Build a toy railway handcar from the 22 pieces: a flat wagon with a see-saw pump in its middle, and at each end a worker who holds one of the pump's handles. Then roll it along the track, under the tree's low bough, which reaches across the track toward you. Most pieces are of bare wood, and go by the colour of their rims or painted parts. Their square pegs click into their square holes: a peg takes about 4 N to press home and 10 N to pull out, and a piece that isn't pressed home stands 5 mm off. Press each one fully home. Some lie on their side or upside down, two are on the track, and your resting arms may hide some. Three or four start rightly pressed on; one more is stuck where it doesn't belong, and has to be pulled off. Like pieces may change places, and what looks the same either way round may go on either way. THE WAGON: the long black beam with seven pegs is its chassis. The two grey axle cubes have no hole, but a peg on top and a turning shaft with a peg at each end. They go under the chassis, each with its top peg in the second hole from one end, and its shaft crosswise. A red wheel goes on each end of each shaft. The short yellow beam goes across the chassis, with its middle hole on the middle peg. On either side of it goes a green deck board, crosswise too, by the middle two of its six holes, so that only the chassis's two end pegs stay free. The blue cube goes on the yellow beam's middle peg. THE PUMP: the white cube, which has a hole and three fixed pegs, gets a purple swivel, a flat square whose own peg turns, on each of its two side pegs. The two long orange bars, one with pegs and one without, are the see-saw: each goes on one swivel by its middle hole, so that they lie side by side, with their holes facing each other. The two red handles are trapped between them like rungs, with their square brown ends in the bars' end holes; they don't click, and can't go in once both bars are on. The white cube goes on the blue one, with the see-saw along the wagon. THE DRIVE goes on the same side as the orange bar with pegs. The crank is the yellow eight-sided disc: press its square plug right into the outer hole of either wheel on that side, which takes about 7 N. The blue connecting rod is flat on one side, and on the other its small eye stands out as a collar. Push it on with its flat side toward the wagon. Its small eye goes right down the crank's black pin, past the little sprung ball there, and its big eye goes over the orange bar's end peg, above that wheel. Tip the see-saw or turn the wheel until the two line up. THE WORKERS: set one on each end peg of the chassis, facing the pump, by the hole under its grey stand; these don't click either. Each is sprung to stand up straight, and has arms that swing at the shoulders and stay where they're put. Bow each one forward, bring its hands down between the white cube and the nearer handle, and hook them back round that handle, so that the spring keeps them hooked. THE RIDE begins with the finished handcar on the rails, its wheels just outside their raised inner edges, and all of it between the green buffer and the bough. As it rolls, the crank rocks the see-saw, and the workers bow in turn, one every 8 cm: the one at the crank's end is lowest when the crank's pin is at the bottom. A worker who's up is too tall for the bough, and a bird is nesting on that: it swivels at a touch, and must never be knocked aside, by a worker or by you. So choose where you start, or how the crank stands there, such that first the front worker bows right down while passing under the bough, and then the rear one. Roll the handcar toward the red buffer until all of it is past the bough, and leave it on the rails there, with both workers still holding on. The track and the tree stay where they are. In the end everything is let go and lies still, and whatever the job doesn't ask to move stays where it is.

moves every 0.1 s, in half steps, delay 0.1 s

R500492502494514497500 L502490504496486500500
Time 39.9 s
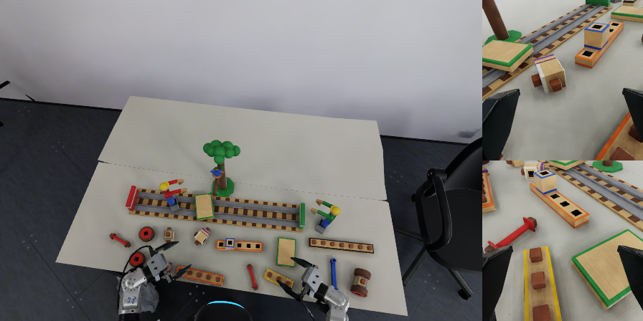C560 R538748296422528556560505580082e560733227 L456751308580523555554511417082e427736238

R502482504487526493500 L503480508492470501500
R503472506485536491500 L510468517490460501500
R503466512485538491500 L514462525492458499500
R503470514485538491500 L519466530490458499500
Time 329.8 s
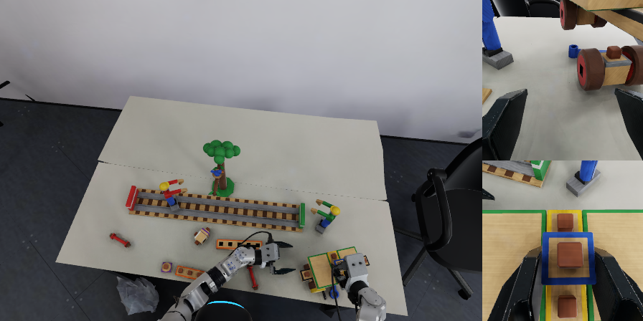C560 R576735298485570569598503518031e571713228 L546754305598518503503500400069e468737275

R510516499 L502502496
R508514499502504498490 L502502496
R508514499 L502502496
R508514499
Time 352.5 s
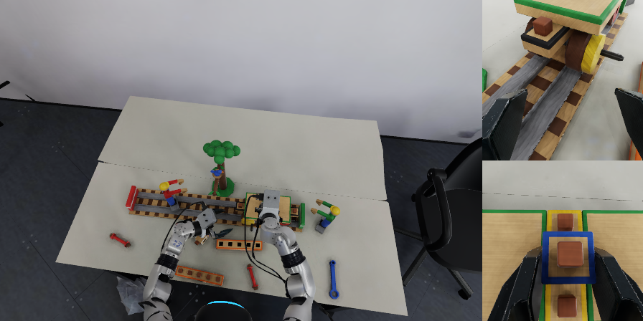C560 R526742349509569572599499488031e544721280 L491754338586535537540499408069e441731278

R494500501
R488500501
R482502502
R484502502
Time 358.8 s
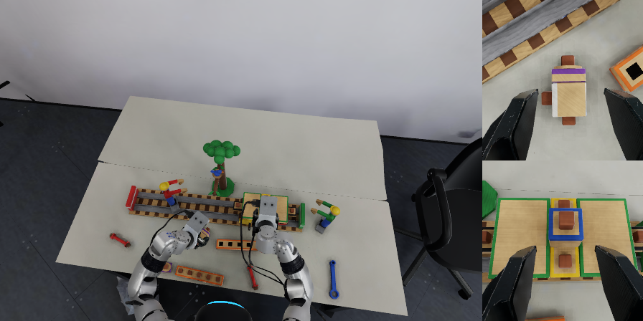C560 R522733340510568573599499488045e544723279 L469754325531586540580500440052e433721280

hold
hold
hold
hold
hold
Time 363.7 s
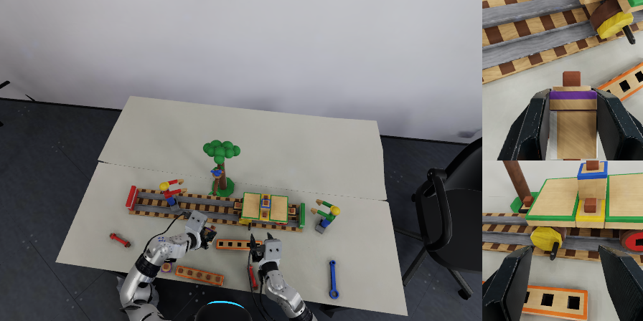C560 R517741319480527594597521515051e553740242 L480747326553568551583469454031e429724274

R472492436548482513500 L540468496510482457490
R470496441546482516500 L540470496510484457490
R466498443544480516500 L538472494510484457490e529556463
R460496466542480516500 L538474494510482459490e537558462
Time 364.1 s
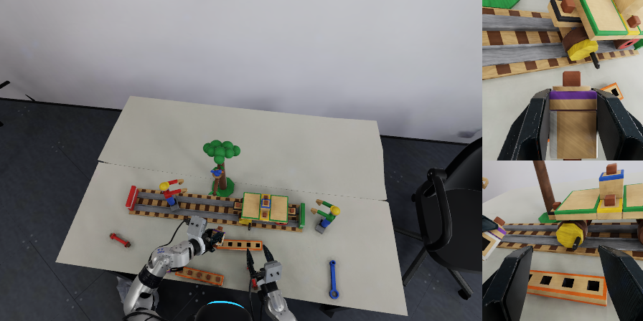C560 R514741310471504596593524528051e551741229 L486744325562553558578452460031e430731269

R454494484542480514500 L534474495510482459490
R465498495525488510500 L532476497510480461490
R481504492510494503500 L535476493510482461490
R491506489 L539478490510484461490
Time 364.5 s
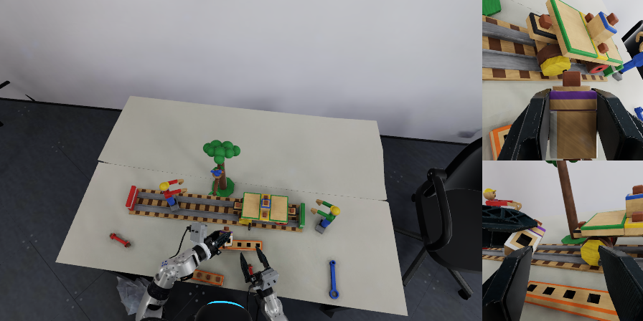C560 R509741308463482591588524540051e546744229 L492740324565532569567433467031e438740261

R491504491 L541480488508486463490
R491504491 L531486489506492475490
R491504493 L529488489506492477490
R491504493 L527492487506494479490
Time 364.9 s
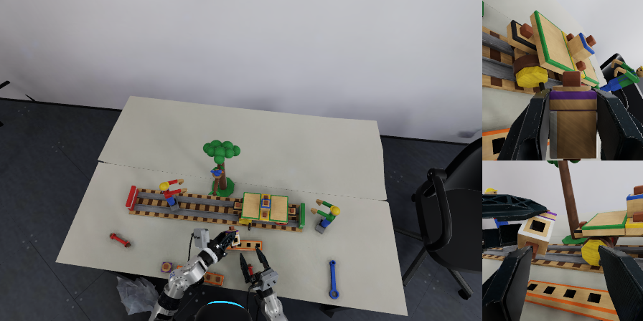C560 R509741308463481591588523541051e545744229 L496737323563519575558424470031e443745256

R491504493 L531490487506494477490
R491504493 L527490487504498483490
R491504493 L527490487504498482490
R491504493 L529492485504496480490
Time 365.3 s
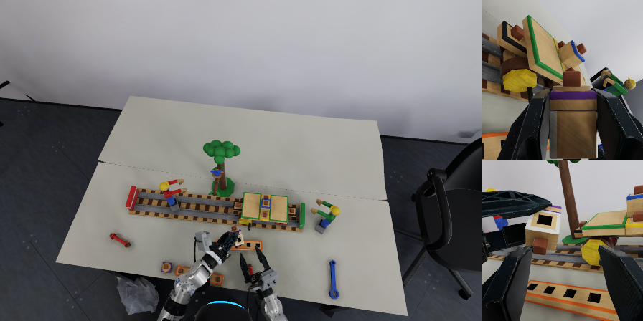C560 R509741308463481591588523541051e545744229 L498736323561510579551419471031e448747252

R493502493 L529494485504494476490
R493502493 L527496487504496480490
R493502493 L521496488503500488490
R493502493 L519498488
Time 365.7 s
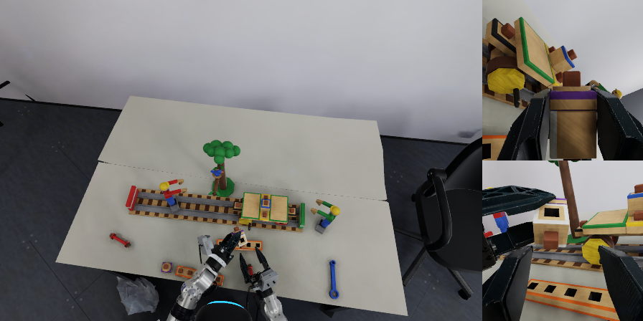C560 R508741308463482591588524541051e545744229 L500735322557500582542414472031e452748248

R493502495 L517498488
R495500494 L517498488
R495500494 L517500488
R495500494 L517500488
R495500494 L517500488
R495500494 L517500488
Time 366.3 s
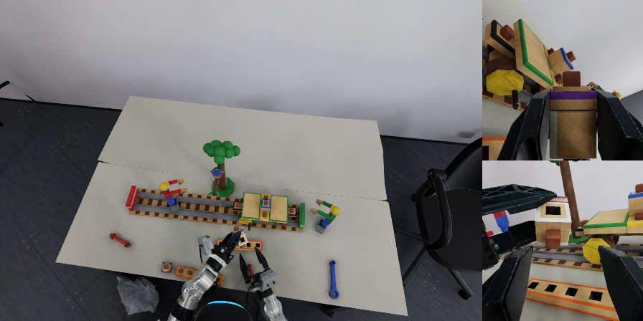C560 R508741308463482591588524541051e545744229 L500735322556500583542414472031e452748248

R496500496 L517500488
R496500498 L513500491
L507498493
L504498498
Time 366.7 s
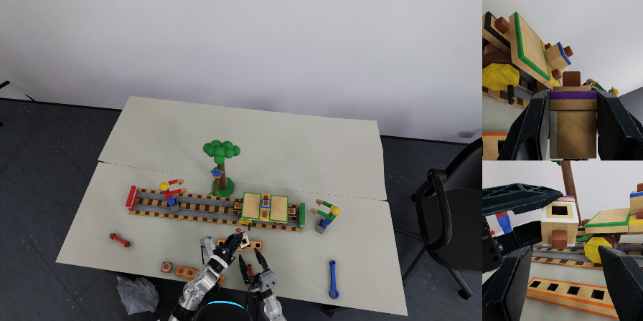C560 R508741307462482591588524541051e545744228 L502735321558500581541413471031e453748248

hold
hold
R491496515500498502500
R484494526498496504500
R481494532496496504500
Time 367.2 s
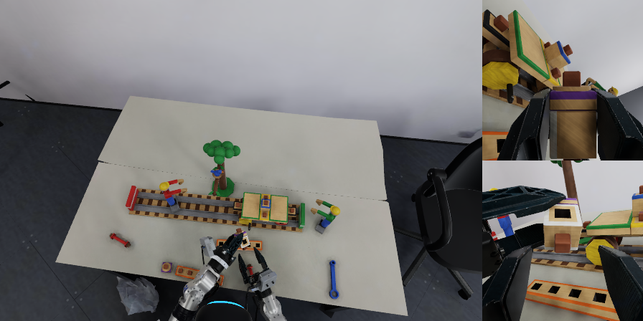C560 R506739309461480590587523543051e545744230 L502735321558500581540413471031e453748248

R486500525494498505500
R490502523
R494502521
R496502518
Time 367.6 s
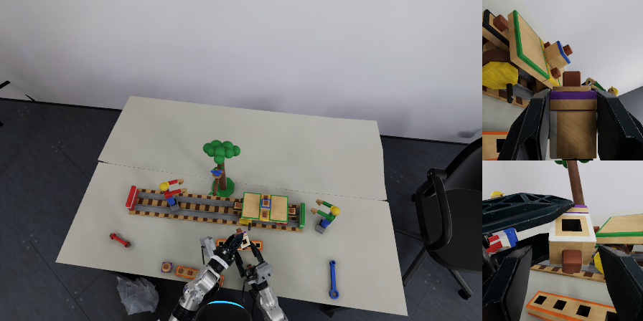C560 R504739313460481590586525544051e543745234 L502735321558500581540413471031e453748247

R496500518
R496500518
R496500518
R497502514
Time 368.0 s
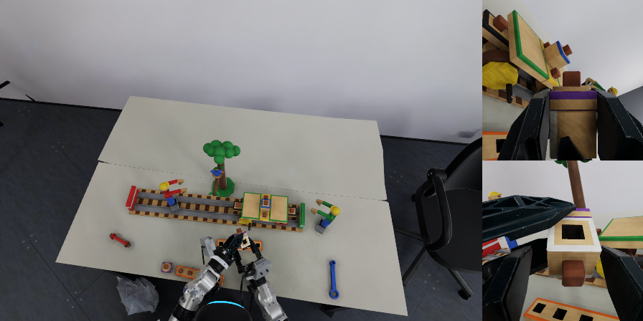C560 R502738316460481590586525544051e543746237 L502735321558500581540413471031e453748247

R501502510
R503502506
R502500504
R502500504
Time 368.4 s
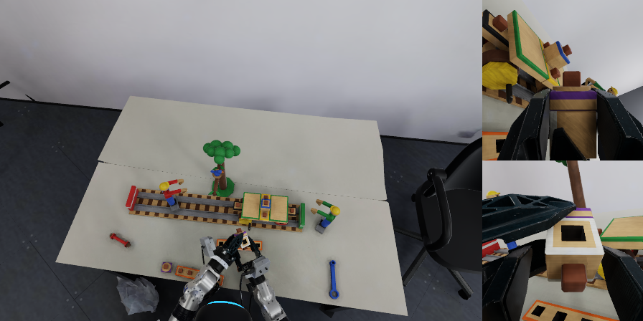C560 R502739317460482590587525543051e542746238 L502735321558500581540413471031e453748248

R502500504
R502500504
R502498504
R502498504
R502498504
R502498504
R502498504
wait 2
R502500502500500500460
R502500502500500500460
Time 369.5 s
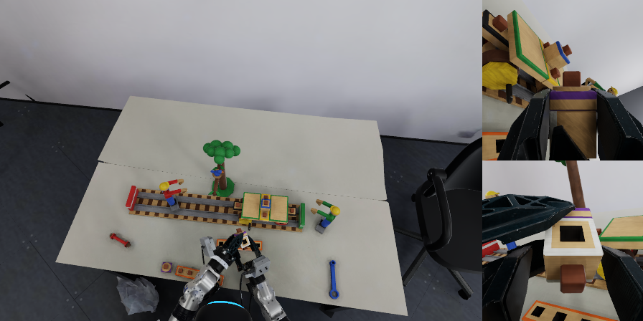C560 R502739317460481590586526543038e542746238 L502735321558500581540413471031e453748248

R502500502500500500463
R500500500500498500470
R498500500500498500470
R500498500500500500470
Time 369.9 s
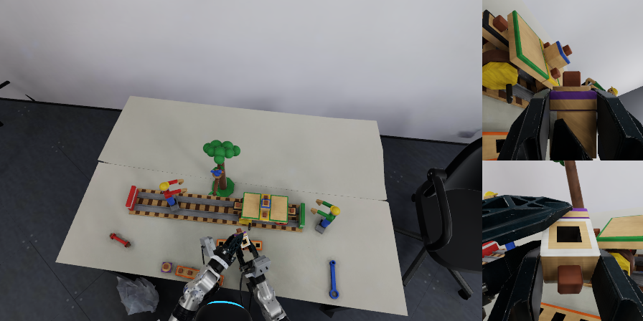C560 R502739317461482590587526543031e542746238 L502735321558500581540413471031e453748248

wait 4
L500500500500500500522
L500500500500500500522
L500500500500500500518
hold
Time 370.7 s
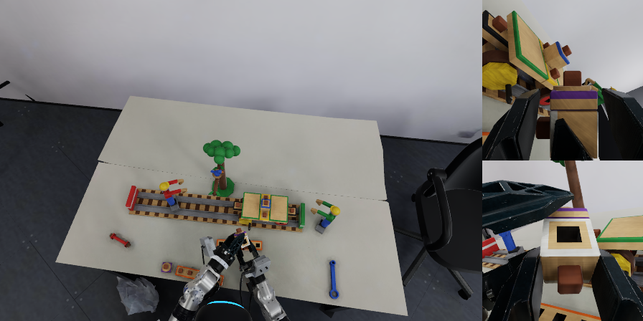C560 R502738317461482590587526543031e542746238 L502735321558500581540413471050e453748247

hold
hold
L493500489
L484500477
L479500472
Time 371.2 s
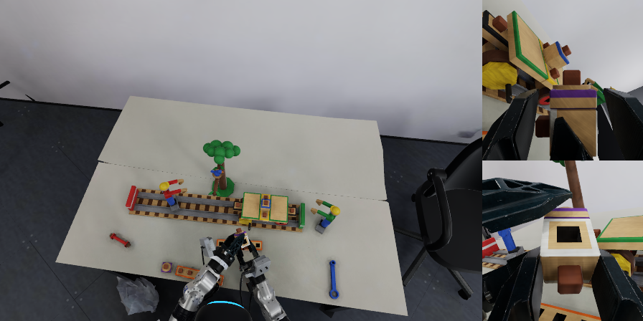C560 R502738317461482590587526543031e542746238 L501735320558500581540413471051e452748247

L482500476
L486498479
L491500487
L491500489
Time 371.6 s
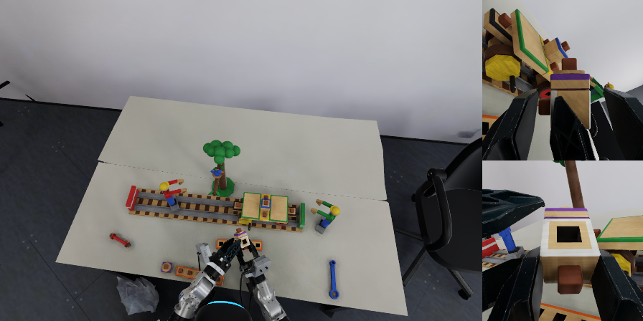C560 R502738317461482590587526543031e542746238 L499734316558499581540413471051e450748242

L489502489
L487502487
L487502487
L489502489
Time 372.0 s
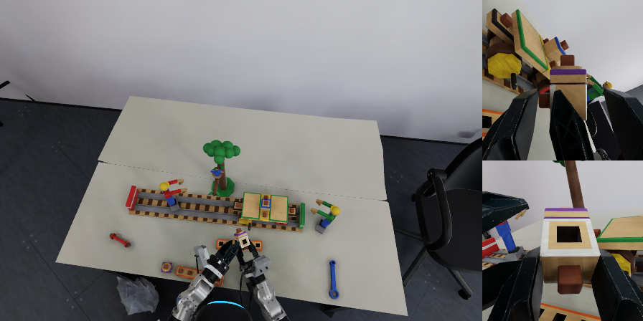C560 R502738317461482590587526543031e542746238 L497734314558499581540413470051e449747240

L491502493
L496502496
L496504498
L496506498
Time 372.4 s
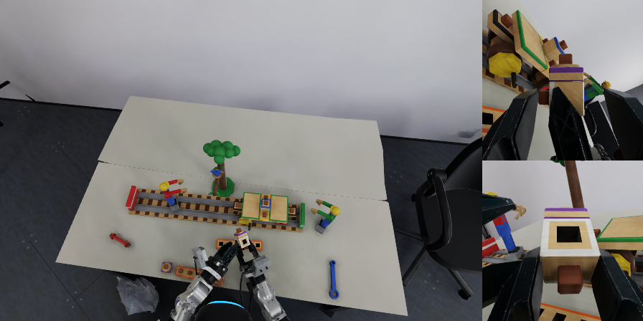C560 R502738317461482590587526543031e542746238 L497734313558499581540413470051e448747239

L496506498
L496506500
L496506500
L496506500
L496506500
L496506500
L496506500
L496506500
L498504500
L498504500
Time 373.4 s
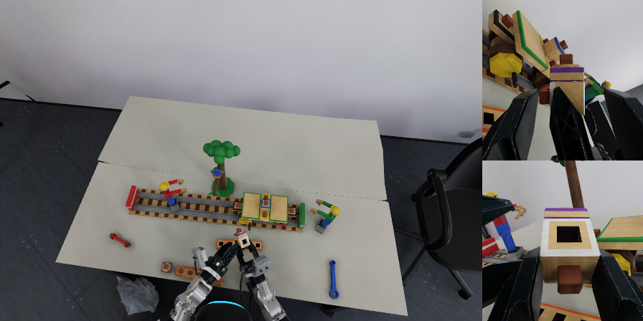C560 R502738317461482590587526543031e543746238 L496734313558499581540413470051e447747239

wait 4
R498502500505490487490 L491506495498498516493
R498502498507482473490 L485510491495494531493
R498502500511478465490 L468510483498492540495
R496502500509478465490 L454512478498492540500
R496500500511478465490 L437516470500492540500
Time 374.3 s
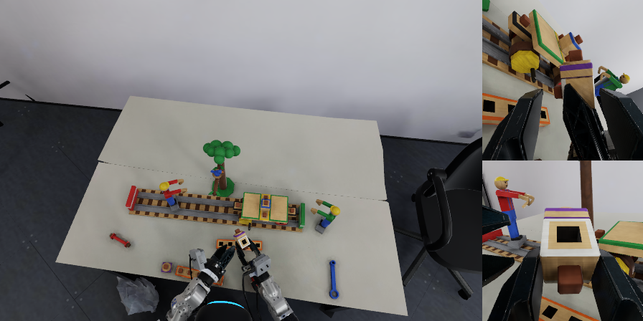C560 R502739317449485585584511552031e548744240 L493737311555512583555420475045e444746238

R498502500510478463490 L431514469500492540500
R500500500508484475490 L452506479501494526500
R500500502506486477490 L450506481502494524500
R500500502508484475490 L441512476501492526500
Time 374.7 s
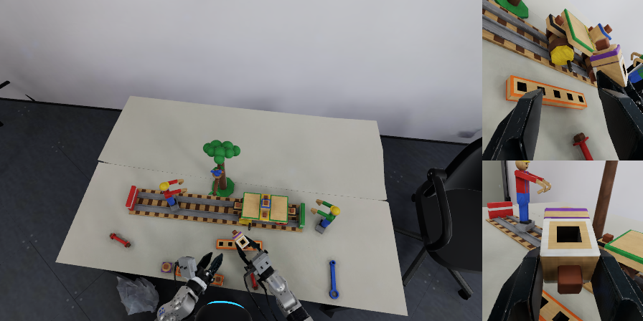C560 R501739316436491576577493564031e553740244 L482741306548525584572434478044e435740231

R502502504508488477490 L444512477501494526500
R502502504508488475490 L442506480505494528500e462454465
R502504504507486473490 L435510476503494530500e462444459
R503504506508486475490 L440510478503492528500
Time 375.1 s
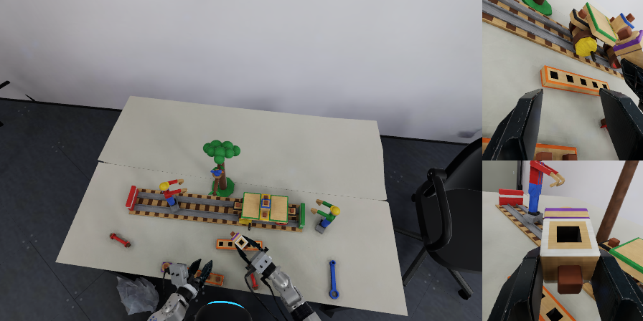C560 R501739317429497570569480570031e556738247 L473745301541534585582445482044e431735225

R500504504508486475490 L438506482506492525500
R502506504507486473490 L432510480505492530500
R505504506508488475490 L436510480505494530500
R505504506506486475490 L434512482505494532500
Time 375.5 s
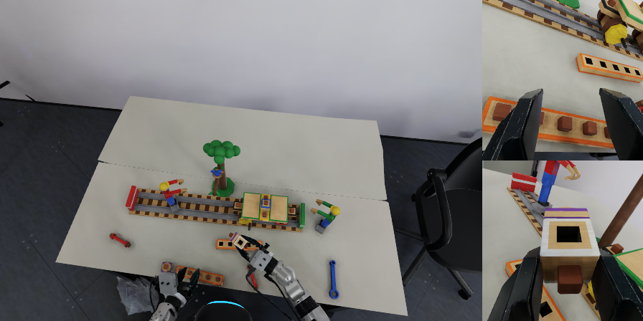C560 R501739317422505562558467575031e559734250 L463748296532540586590459486044e427725218

R505506506507484471490 L428516481503494534500e489446473
R507504505507488473490 L436518482501494530500e488452483
R505506506507488473490 L434518486501494532500
R505504508507486471490 L428522487501492534500
